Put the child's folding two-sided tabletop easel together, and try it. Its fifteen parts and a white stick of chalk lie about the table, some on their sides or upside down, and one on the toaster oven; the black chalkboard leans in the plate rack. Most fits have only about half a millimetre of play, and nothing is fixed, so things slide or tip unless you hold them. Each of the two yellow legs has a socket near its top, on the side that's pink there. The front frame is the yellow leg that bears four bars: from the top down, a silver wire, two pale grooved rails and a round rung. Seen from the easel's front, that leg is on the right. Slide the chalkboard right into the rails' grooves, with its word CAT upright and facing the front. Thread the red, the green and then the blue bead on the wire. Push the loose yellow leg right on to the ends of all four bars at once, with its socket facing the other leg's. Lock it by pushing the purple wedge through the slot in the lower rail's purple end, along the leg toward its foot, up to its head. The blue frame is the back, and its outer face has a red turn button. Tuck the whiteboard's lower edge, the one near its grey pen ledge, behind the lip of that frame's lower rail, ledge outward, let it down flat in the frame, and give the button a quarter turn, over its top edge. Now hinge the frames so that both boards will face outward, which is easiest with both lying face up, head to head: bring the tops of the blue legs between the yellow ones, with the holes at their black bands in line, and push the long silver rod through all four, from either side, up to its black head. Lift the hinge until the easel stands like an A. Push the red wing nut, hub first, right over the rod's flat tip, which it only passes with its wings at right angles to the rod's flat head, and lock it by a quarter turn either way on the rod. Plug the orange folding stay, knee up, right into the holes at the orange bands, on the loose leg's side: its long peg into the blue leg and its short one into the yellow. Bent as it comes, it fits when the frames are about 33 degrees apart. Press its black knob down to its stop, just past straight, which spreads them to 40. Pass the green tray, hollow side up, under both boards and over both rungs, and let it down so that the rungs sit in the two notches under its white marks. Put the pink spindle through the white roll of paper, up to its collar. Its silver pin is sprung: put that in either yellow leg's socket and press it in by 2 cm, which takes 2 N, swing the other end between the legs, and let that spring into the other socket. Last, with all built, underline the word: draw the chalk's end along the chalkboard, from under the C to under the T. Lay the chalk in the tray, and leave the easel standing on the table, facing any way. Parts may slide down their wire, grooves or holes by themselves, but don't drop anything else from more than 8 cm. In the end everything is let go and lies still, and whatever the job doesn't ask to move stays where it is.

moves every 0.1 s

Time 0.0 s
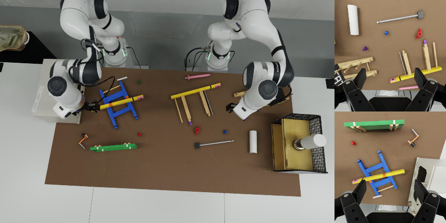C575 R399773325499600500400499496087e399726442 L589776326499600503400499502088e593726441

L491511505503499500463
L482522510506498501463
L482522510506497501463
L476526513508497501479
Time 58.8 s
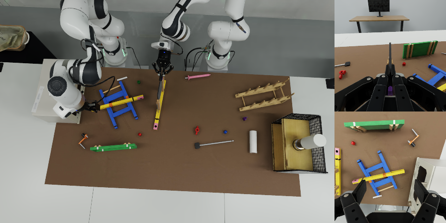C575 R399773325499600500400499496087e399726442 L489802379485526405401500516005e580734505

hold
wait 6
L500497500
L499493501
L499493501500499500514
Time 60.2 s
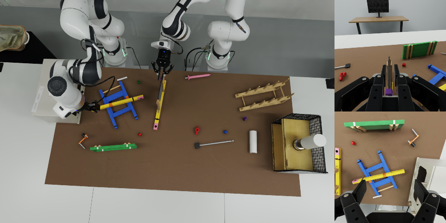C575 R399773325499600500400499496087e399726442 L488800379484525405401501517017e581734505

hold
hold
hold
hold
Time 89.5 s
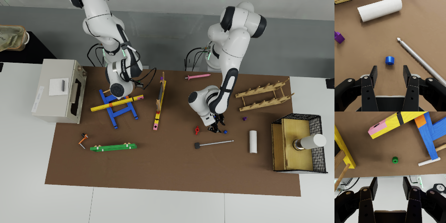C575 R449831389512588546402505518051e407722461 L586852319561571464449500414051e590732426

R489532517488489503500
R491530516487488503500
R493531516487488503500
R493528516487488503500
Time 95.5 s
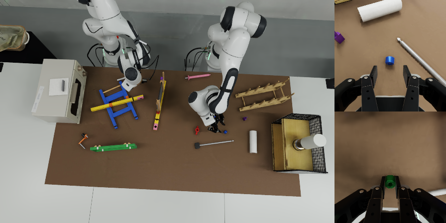C575 R449860402499597526400500498021e409722469 L586852319561571464449500414051e590732426

R501461501
R501451501
R507438499
R513429497
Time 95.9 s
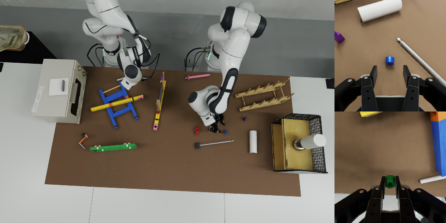C575 R450848401498597526400498497021e409722476 L586852319561571464449500414051e590732426

R518423493500502499490
R522422490
R523427480500503498490
R523432472501504498490
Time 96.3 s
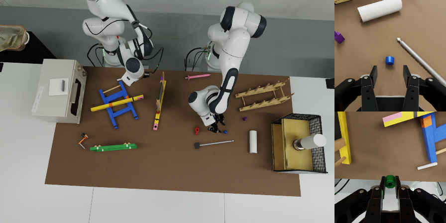C575 R456825396499597524400499500021e408722481 L586852319561571464449500414051e590732426

R519449464502504499490
R515464459503504499490
R513477455504504500490
R509488466504503500490
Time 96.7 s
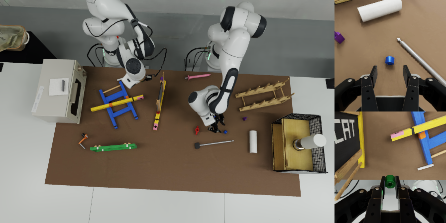C575 R460814386501598522400500504021e409722476 L586852319561571464449500414051e590732426

R511488467504502500490
R513485466504502500490
R516480462503503500490
R513483470503502500490
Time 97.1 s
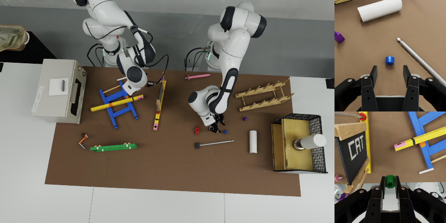C575 R464809374502597523400500508021e409722462 L586852319561571464449500414051e590732426

R518477463503502500490
R523471456503503500490
R528470453503503500490
R530474454503503500490
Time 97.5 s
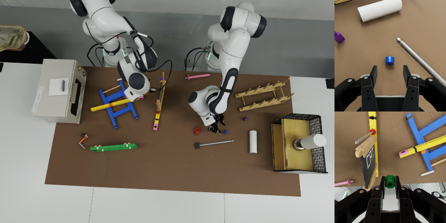C575 R468802364503597523401500511021e409724452 L586852319561571464449500414051e590732426

R531479457503503500490
R525487470503501500490
R526502476503501500490
R526513481
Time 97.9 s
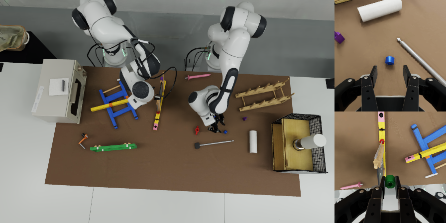C575 R475798352504597524401501515021e411729437 L586852319561571464449500414051e590732426

R526519485503501501490
R524519487
R519514491
R514512494
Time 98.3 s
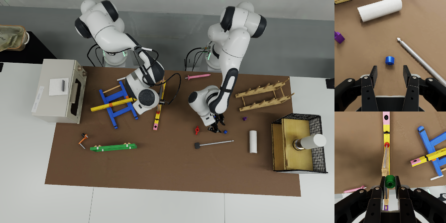C575 R481804349504597526401500517021e413733430 L586852319561571464449500414051e590732426

R510511497
R508511499
R508511499
R508511500
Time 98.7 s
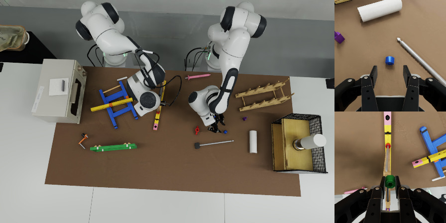C575 R482806348504596527401500517021e413735428 L586852319561571464449500414051e590732426

R507512500
R507513501
R506512501
R505510502
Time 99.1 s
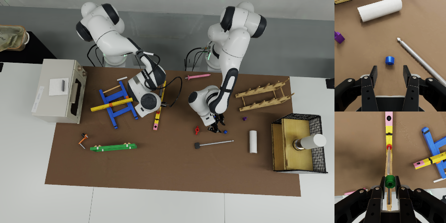C575 R483809347505596527401500517021e413735427 L586852319561571464449500414051e590732426

R504508503
R504506503
R503505503
R503505503
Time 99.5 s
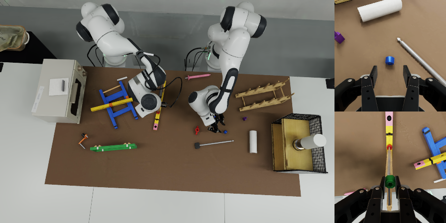C575 R483809347505596527401500517021e414735427 L586852319561571464449500414051e590732426

R503505503
R502504503
R501502502
hold
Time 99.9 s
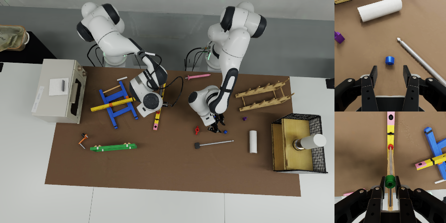C575 R484811348504596526401500515021e414735427 L586852319561571464449500414051e590732426

R498499500
R497498500
R498498501
R499498501
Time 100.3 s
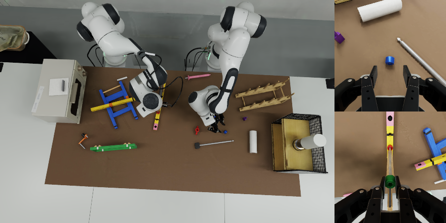C575 R484811348504596526401499516021e414735427 L586852319561571464449500414051e590732426

hold
hold
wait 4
R500502499
R499505498
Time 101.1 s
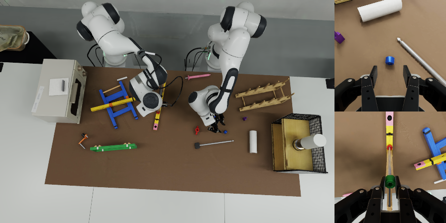C575 R483810348503597526401499516021e414735428 L586852319561571464449500414051e590732426

R499506498
R500507499
R501508499
R501508499
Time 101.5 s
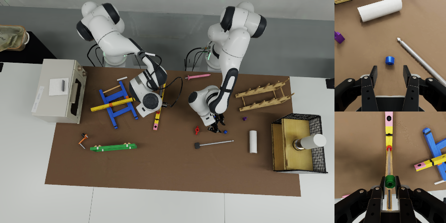C575 R483812348503597526401499516021e414735428 L586852319561571464449500414051e590732426

R501508499
R501508499
R501509499
R501510499
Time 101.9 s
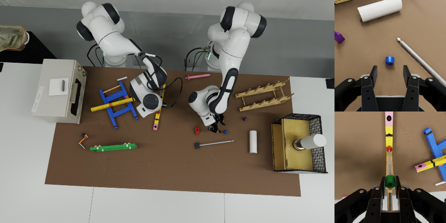C575 R483814348503597526401499516021e414735428 L586852319561571464449500414051e590732426

R501511499
R500508499
R501506499
R501503498
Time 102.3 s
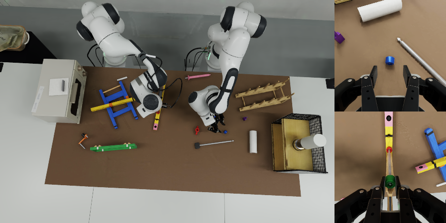C575 R483816348503597526401499517021e414735428 L586852319561571464449500414051e590732426

R501502498
R501501498
R501501498
R501501498
R501501498
R501501498
R501501498
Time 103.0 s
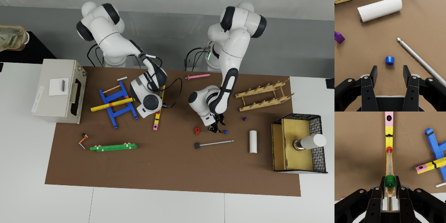C575 R483817348503597526401499516021e414735428 L586852319561571464449500414051e590732426

hold
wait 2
R501499499
hold
hold
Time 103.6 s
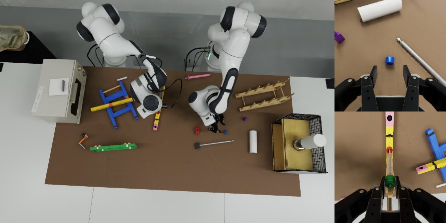C575 R483817348504597526401499516021e414735427 L586852319561571464449500414051e590732426

R500499499500501500514 L506507497500501500500
R500499500500501500510 L511512494500502500500
R500499500500501500510 L515516492
L515518491500503501500
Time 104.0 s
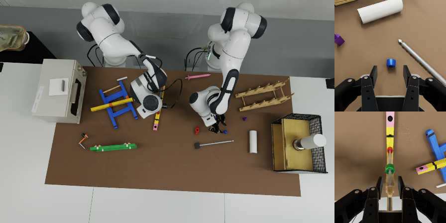C575 R483817347504597526401500516031e414735427 L589854319562570464449501414051e590733425

L512518490500503502500
L508516490499502502500
L506514490499502502500
L504513489498502503500
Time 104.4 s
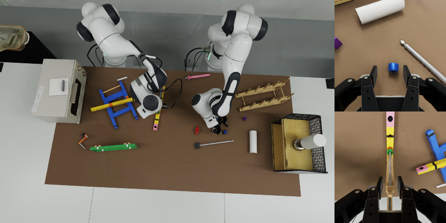C575 R483816347504597526401500516031e414735427 L592857318562570464448503415051e592734423

L504512490498502503500
L504512490498501503500
L503511491498501503500
L501509492498501503500
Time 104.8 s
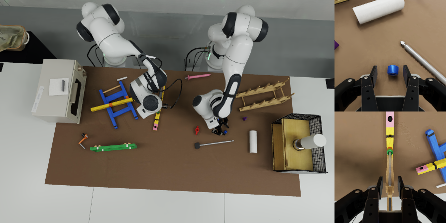C575 R483817347504597526401500516031e414735427 L594859317562570464447503415051e592735421

L500507493498501503500
L499506494498501503500
L499505494498501503500
L499506495498501503500
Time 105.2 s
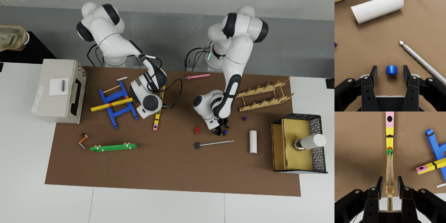C575 R483817347504597526401500516031e414735427 L594859316561570463447502415051e593736421

L500505496
L500504498
L500502499
hold
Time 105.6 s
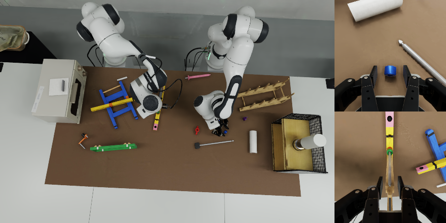C575 R483817347504597526401499516031e414735427 L594861315560571462447500416051e593736420

hold
L499499500500500500460
L500499500500500500460
L500499500500500500460
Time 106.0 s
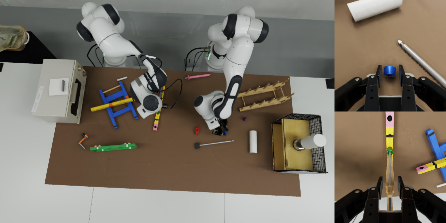C575 R483817348504597526401499516031e414735427 L594861315559571462446500416028e593736420

L500499500500500500466
L500500501500500500479
L500500501500500500480
L500500501500500500480
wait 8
R500488499 L500487501
R499476497 L500475501
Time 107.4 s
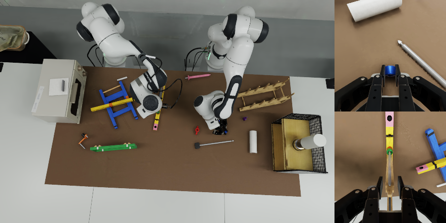C575 R483816348504597526401499516031e414735427 L594860315559571462446500416021e593736421

R499464495 L497461501501500501490
R500457493 L493452503503501502490
R499461487499503500515 L483450506508502506490
R498468481499506500515 L475452508511503510490
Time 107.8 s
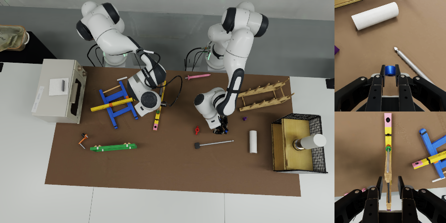C575 R482805347504597525402499518038e414735428 L591849314557574464446500416021e592732427

R497477478499507500514 L472458509512504511490
R489488479499510501500 L470462511513505512490
R482498482499514502500 L468466514514505513490
R477503486498515503500 L468468515514505513490
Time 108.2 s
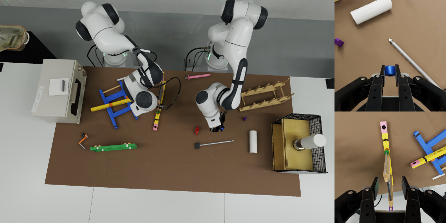C575 R478800342505597523404498529046e413735428 L581838316545584470443501418021e590728435

R472507495498516502500 L468468519514504512490
R468509505497517502500 L468468523515504511490
R464510512496517503500 L466468526515504511490
R472507512496512502500 L475476521512504508490
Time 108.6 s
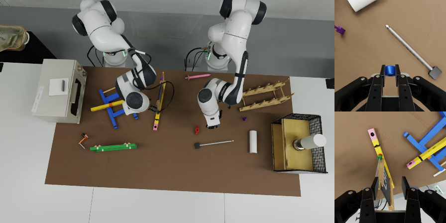C575 R470802342506597522409496542046e410732431 L573830320534591478441503419021e588727439

R470509515495512502500 L475477523512504508490
R468512517495513502500 L472477526513504509490
R462515520495515503500 L467474530514504511490
R469512516495512502500 L473478525512504509490
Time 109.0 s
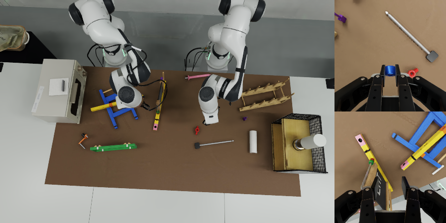C575 R460806347506598518417495555046e408727442 L565823326525596486438505421021e587726443

R468514516495512502500 L471477527512505509490
R467516516495512501500 L468476529513505510490
R463519516495513502500 L463474533514505512490
R471514512495510501500 L469478527511505509490
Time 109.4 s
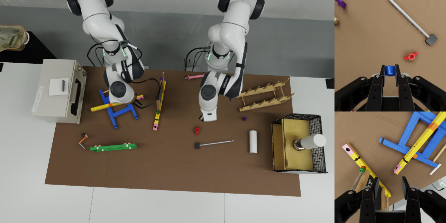C575 R450810352505599515424494565046e406724452 L558817332516599495436506423021e586725446

R471515511495510501500 L467478526512505510490
R470517511495511501500 L463477527513506511490
R465521512495512501500 L457475529515506513490
R473516509496509501500 L466479523512506511490
